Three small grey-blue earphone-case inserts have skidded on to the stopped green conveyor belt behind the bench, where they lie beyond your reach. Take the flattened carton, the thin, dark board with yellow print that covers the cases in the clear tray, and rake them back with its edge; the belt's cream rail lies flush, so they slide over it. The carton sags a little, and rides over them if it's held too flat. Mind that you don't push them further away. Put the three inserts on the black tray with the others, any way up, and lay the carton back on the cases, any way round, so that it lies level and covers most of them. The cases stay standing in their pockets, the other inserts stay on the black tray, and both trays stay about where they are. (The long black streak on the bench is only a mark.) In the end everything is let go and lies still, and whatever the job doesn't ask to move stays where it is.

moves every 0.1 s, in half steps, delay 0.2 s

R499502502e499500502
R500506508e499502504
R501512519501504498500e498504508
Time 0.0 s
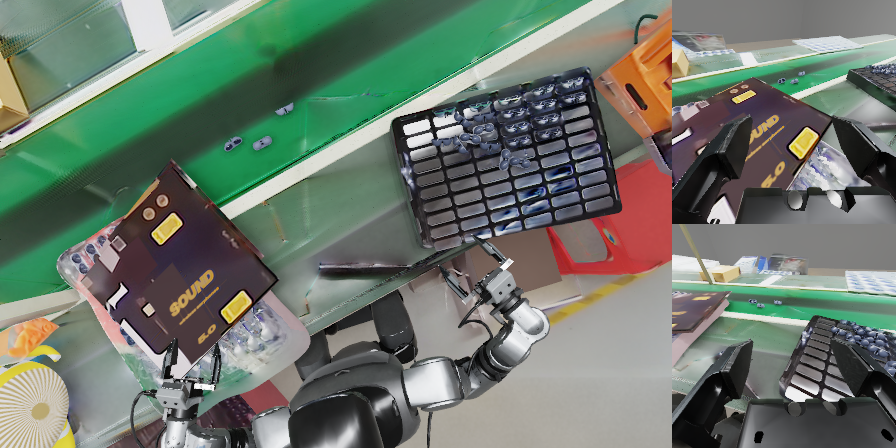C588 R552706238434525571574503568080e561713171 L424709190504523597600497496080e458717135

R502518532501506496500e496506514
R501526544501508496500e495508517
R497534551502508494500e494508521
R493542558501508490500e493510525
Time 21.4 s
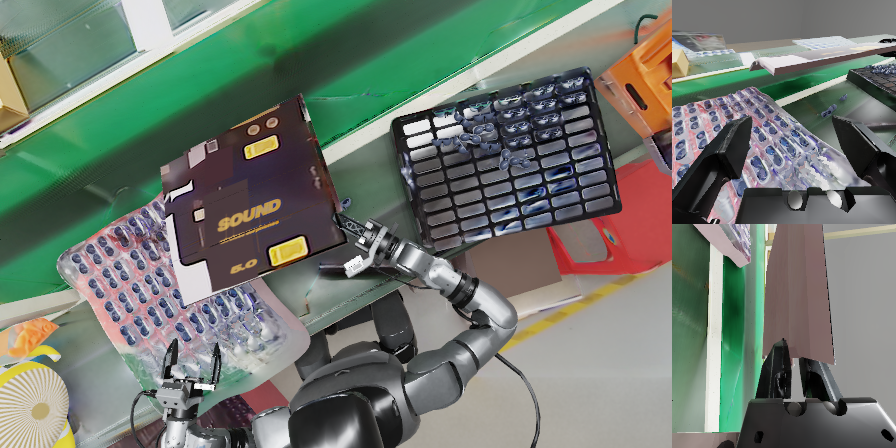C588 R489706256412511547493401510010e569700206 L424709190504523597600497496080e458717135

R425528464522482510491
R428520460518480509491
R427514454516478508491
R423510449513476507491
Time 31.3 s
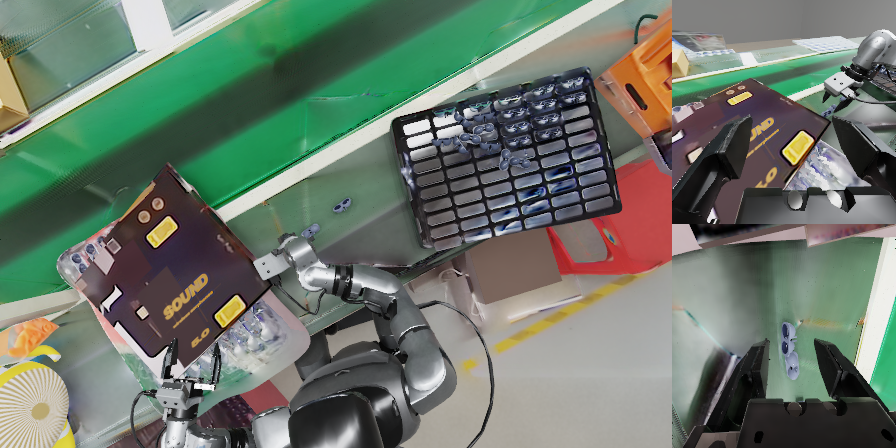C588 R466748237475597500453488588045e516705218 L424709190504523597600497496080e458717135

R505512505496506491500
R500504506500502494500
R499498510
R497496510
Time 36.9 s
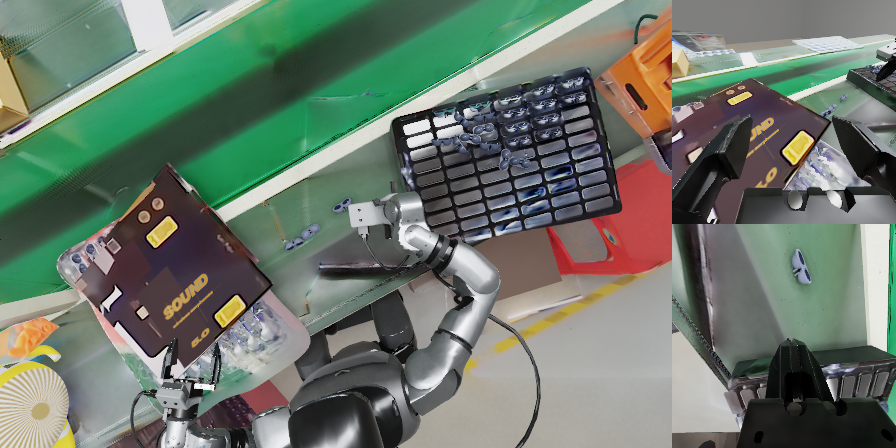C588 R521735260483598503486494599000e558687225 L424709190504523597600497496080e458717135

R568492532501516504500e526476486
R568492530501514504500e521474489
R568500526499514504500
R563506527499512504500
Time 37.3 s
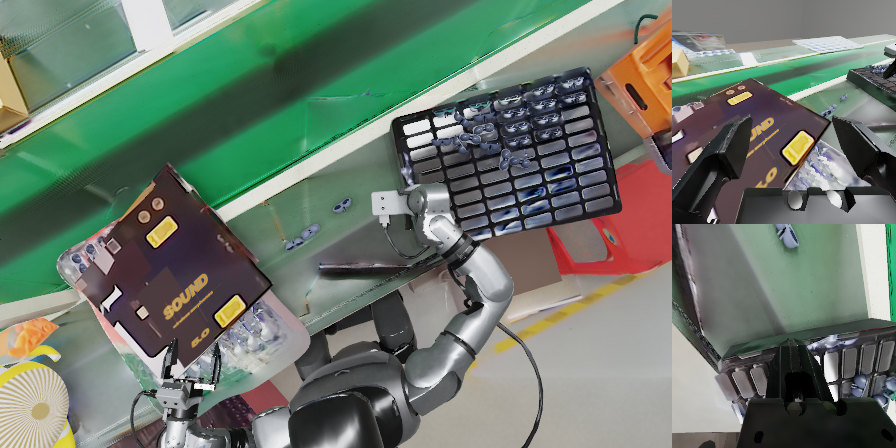C588 R532734265483598506494493600000e562685223 L424709190504523597600497496080e458717135

R564514525499512502500
R556514523499512502500
R547514519499510502500
R532508513501508502500
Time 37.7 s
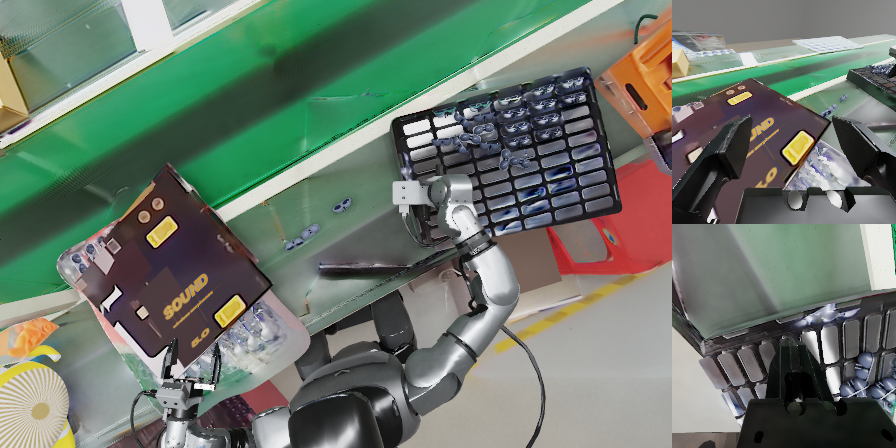C588 R542737269482598506499494600000e564684222 L424709190504523597600497496080e458717135

R527506509501506502500
R527506509
R528508510502506501500
R525506509502506501500
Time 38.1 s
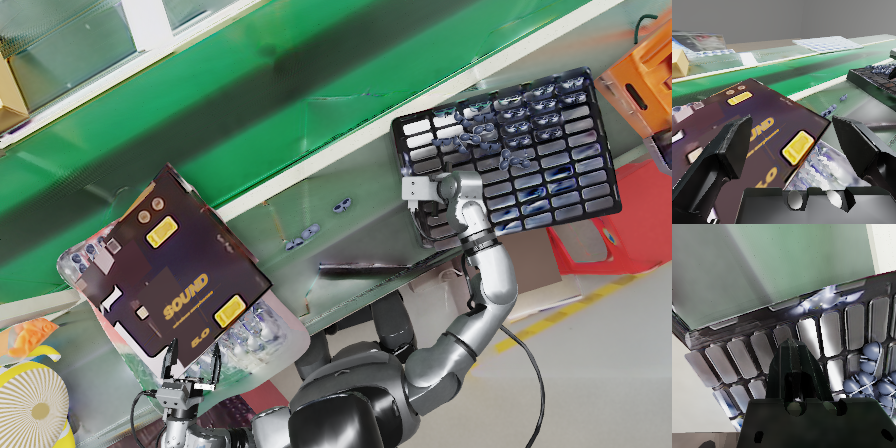C588 R546739270482598506501494600000e564684222 L424709190504523597600497496080e458717135

R523504508500506500500
R521504506500506500500
R521502506
R519502505
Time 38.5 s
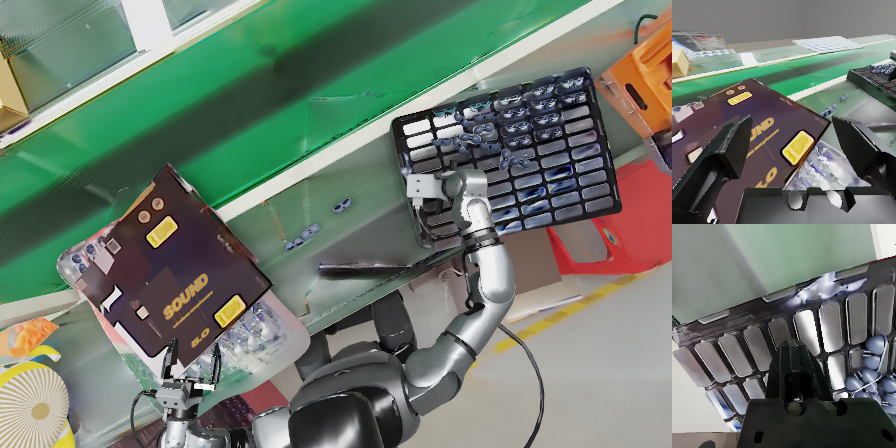C588 R549741272482598506503494600000e563685222 L424709190504523597600497496080e458717135

R520502503
R515500504
R514498504
R512498503
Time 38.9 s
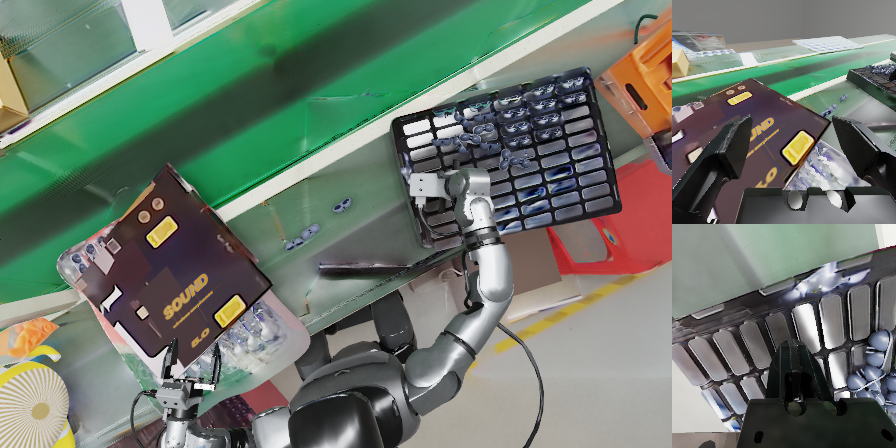C588 R550742272482598506503494600000e562686223 L424709190504523597600497496080e458717135

R510496503
R510496503
R510496501500506500528
R508496502500504500528
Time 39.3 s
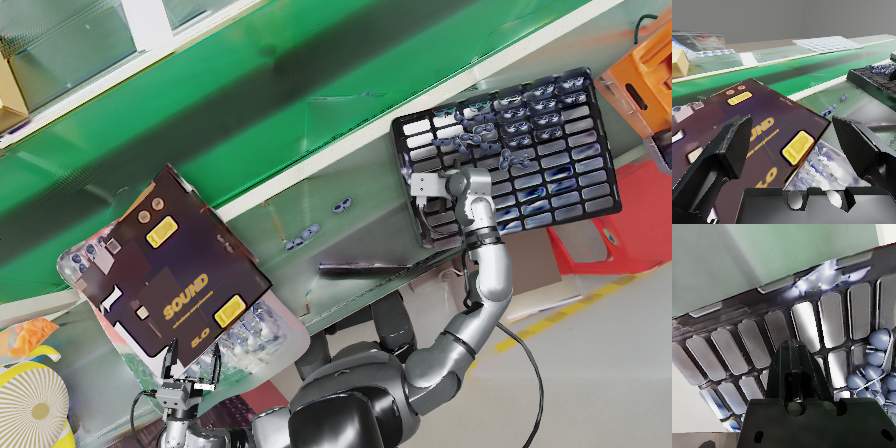C588 R551742272482598506503494600000e562686223 L424709190504523597600497496080e458717135

R504498501500504500519
R504498501
hold
hold
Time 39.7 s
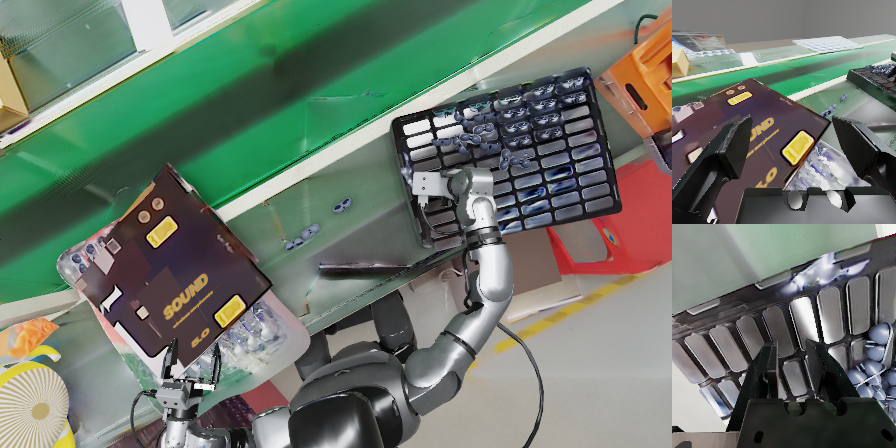C588 R552742273482598507505494600028e562686223 L424709190504523597600497496080e458717135

hold
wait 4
R500470500500500500517
R500440500500500500517
R479458494501494502509
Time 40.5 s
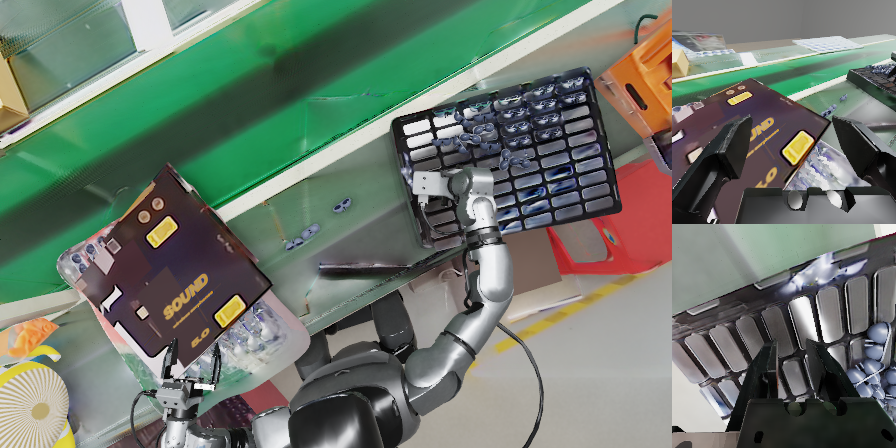C588 R552741273483598507505494600031e563685222 L424709190504523597600497496080e458717135

R458494487499490504500
R442514478499486504500
R436514477499484502500
R430512473499482502500
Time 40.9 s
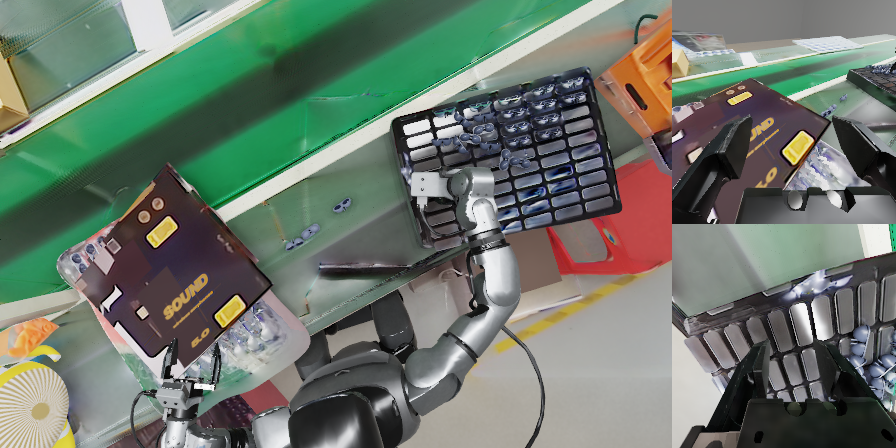C588 R549735272482598507502493600044e564683222 L424709190504523597600497496080e458717135

R430510473498482501500
R432510474498482499500
R434508476500482500500
R435506479502482499500
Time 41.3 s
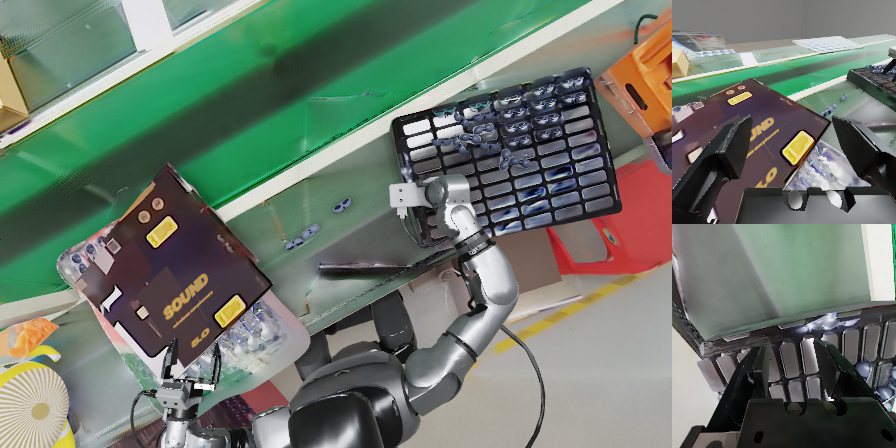C588 R538737267481598504492494599044e563684222 L424709190504523597600497496080e458717135

R435506479502482501500
R433506478502482501500e477502517
R435506479502482501500e475500518
R432508474500482500500
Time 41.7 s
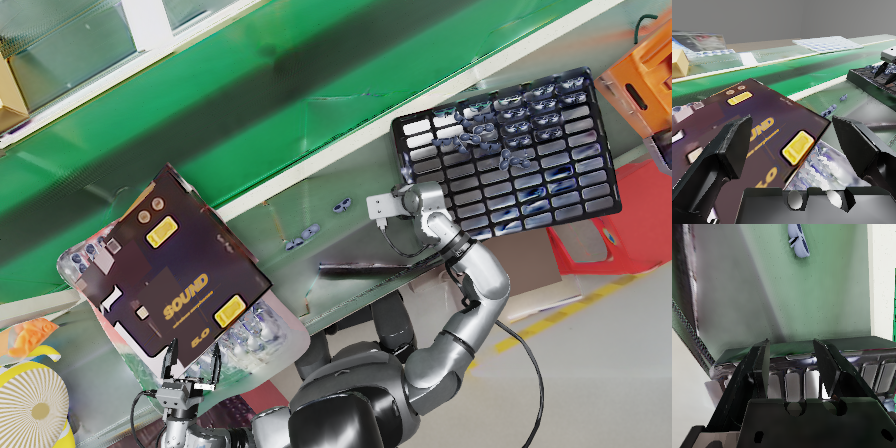C588 R526738263480598502481494598044e560686224 L424709190504523597600497496080e458717135

R433510470498482499500
R432508474500482500500
R435506479501482498500
R435506479501482498500
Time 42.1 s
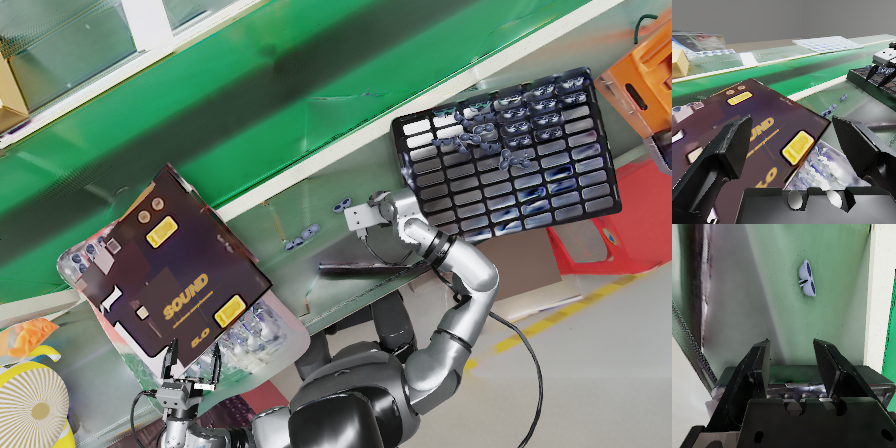C588 R515739259480598500471494595044e555687227 L424709190504523597600497496080e458717135

R437504479502482499500
R440506478502484501500
R437506479502484501500
R435506479502482501500
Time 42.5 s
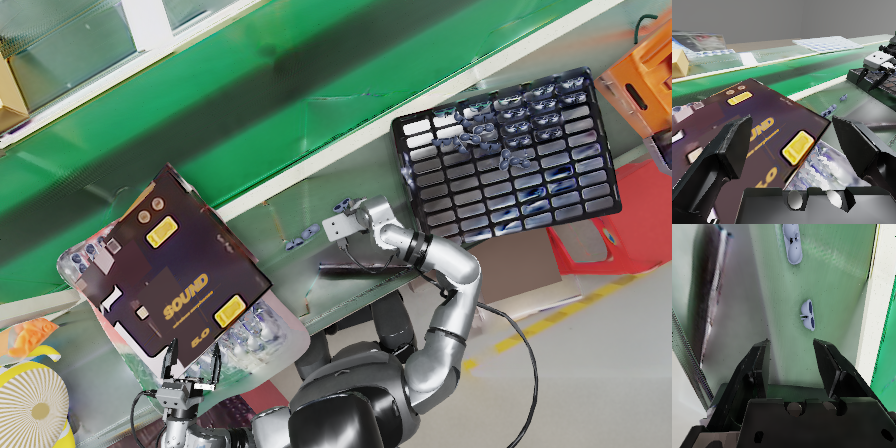C588 R503740255480598498461494592044e548689229 L424709190504523597600497496080e458717135

R435506481502482499500
R439510480502484499500
R439514480502484499500
R446520484502488499500
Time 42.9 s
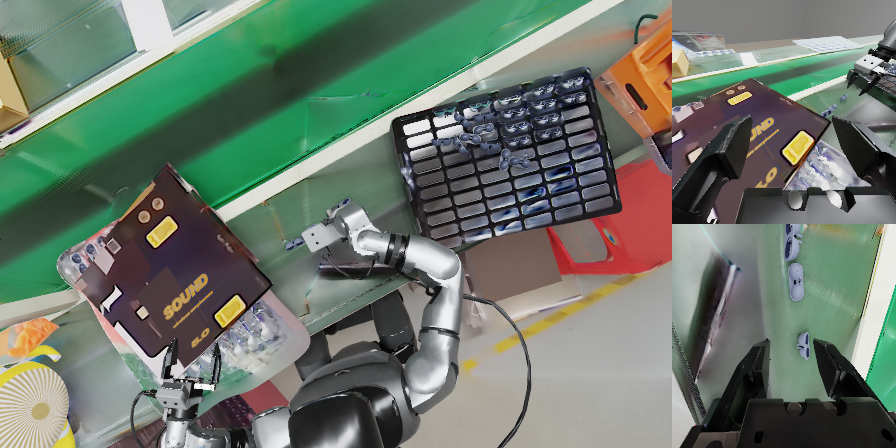C588 R492742251480598496452494587044e540690231 L424709190504523597600497496080e458717135

R454520488502490501500
R463518492502492501500
R474510497504494501500
R476506496504494501500
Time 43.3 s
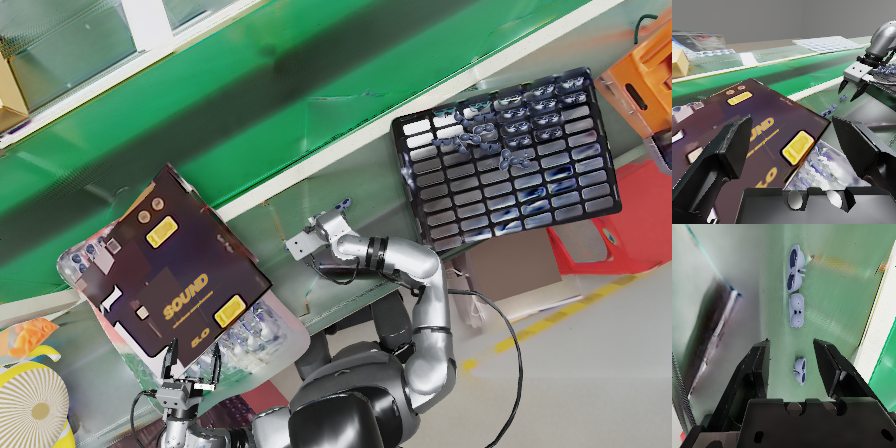C588 R484745247481598493446495584044e532692230 L424709190504523597600497496080e458717135

R476506496504494501500
R475506493502492501500
R476506496504494501500
R480504497504494501500
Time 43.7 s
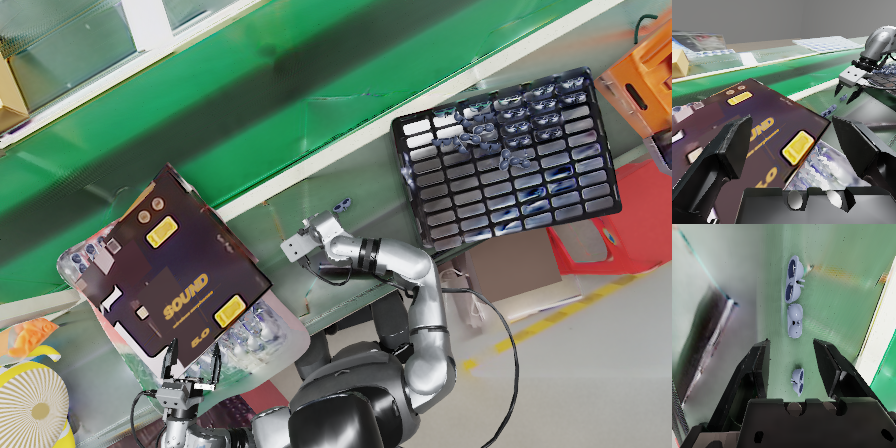C588 R481747246481598493445495583044e529693230 L424709190504523597600497496080e458717135

R481502495504494501500
R483502495502494501500
R481502495502494501500
R483502495502494501500
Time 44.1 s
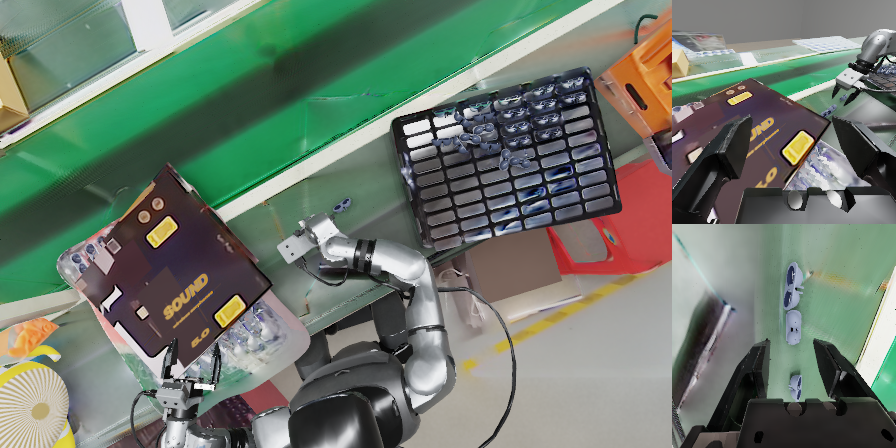C588 R479749246482598493444495582044e527694229 L424709190504523597600497496080e458717135

R485500496504494501500
R488498499
R488496497
R488496497
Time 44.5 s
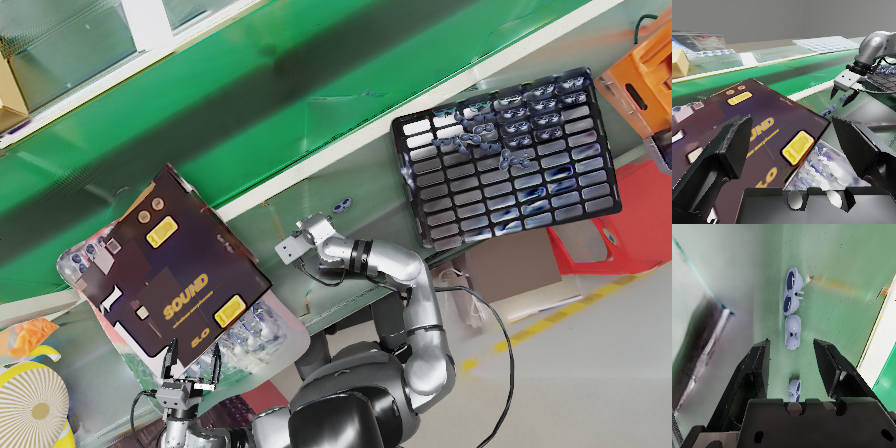C588 R477750245482598493443495582044e526694229 L424709190504523597600497496080e458717135

R488496497
R488496497
R492496498
hold
hold
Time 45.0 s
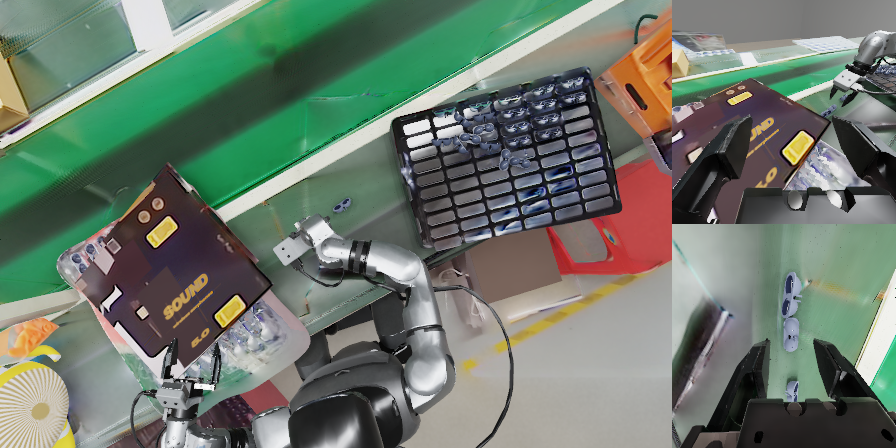C588 R476749245482598494442494581044e525694229 L424709190504523597600497496080e458717135

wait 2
R500504500500502500500
R500508500
R500512500
R504516501498504499500
R504516501
